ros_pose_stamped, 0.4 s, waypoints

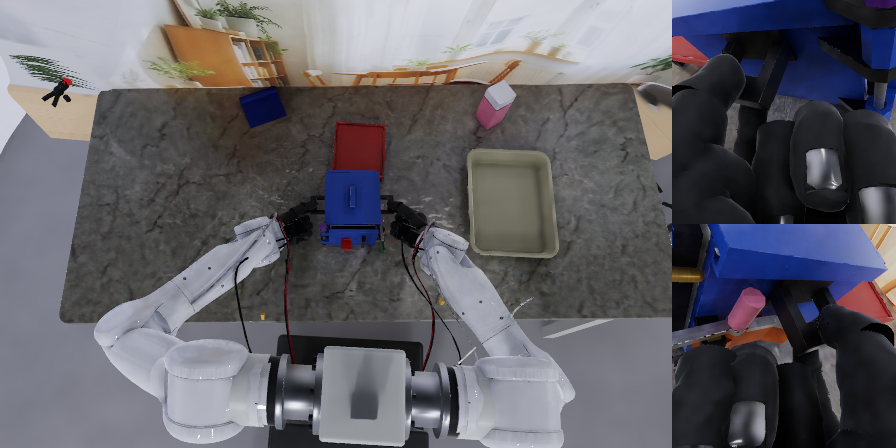R 474 -83 84, 84 55 2, 0 -3 100, 10, tips -3 -134 207, 2 -144 192, -25 -123 111, 3 -113 108, 6 -116 93. L 466 119 83, 88 -47 2, 0 -3 -100, 9, tips 25 145 192, 31 157 180, -4 137 98, 19 125 96, 23 129 78. Camera -14 32 1277, 34 2 -94, 4 -100 0
right_pose: {position: {x: 0.4740, y: -0.0829, z: 0.0836}, orientation: {x: 0.341, y: 0.613, z: 0.630, w: 0.333}}
right_gripper: {position: 0.0100}
right_thumb: {thumb_x: -0.0026, thumb_y: -0.1341, thumb_z: 0.2069}
right_index: {index_x: 0.0022, index_y: -0.1440, index_z: 0.1925}
right_middle: {middle_x: -0.0249, middle_y: -0.1230, middle_z: 0.1114}
right_ring: {ring_x: 0.0031, ring_y: -0.1132, ring_z: 0.1076}
right_little: {little_x: 0.0057, little_y: -0.1165, little_z: 0.0929}
left_pose: {position: {x: 0.4660, y: 0.1194, z: 0.0826}, orientation: {x: -0.370, y: 0.595, z: -0.616, w: 0.359}}
left_gripper: {position: 0.0092}
left_thumb: {thumb_x: 0.0246, thumb_y: 0.1450, thumb_z: 0.1918}
left_index: {index_x: 0.0306, index_y: 0.1574, index_z: 0.1803}
left_middle: {middle_x: -0.0040, middle_y: 0.1369, middle_z: 0.0980}
left_ring: {ring_x: 0.0192, ring_y: 0.1251, ring_z: 0.0964}
left_little: {little_x: 0.0228, little_y: 0.1289, little_z: 0.0783}

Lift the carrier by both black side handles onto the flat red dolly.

right_pose: {position: {x: 0.4774, y: -0.0839, z: 0.1387}, orientation: {x: 0.341, y: 0.613, z: 0.630, w: 0.333}}
right_gripper: {position: 0.0000}
right_thumb: {thumb_x: -0.0026, thumb_y: -0.1340, thumb_z: 0.2069}
right_index: {index_x: 0.0022, index_y: -0.1441, index_z: 0.1925}
left_pose: {position: {x: 0.4699, y: 0.1182, z: 0.1374}, orientation: {x: -0.370, y: 0.595, z: -0.617, w: 0.359}}
left_gripper: {position: 0.0000}
left_thumb: {thumb_x: 0.0243, thumb_y: 0.1451, thumb_z: 0.1919}
left_index: {index_x: 0.0305, index_y: 0.1575, index_z: 0.1804}
left_middle: {middle_x: -0.0042, middle_y: 0.1370, middle_z: 0.0979}
left_little: {little_x: 0.0229, little_y: 0.1289, little_z: 0.0784}
